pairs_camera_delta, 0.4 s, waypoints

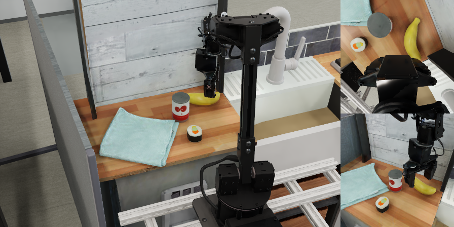R 97 -65 1070, 1 78 62, 20 -61 77, 50. Camera 710, -1 -77 -63

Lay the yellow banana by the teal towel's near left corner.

position x=-6 y=+0 z=+40 rotation rx=+0.5 ry=-5.0 rz=-3.4
